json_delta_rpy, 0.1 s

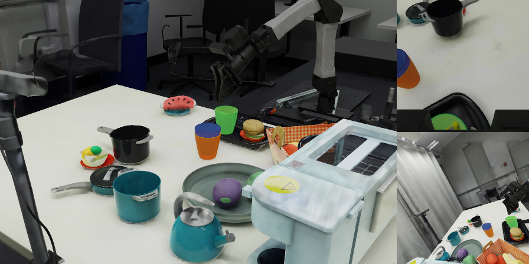R 383 -219 111, 75 -26 -62, -41 -90 -12, 21. Camera 1520 576 614, -72 -56 -41, -62 79 0

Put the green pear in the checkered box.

{"arm": {"position": {"x": 13.6, "y": 16.2, "z": 2.4}, "rotation": {"roll": 0.6, "pitch": 0.2, "yaw": 1.3}, "grip": 0.30}}
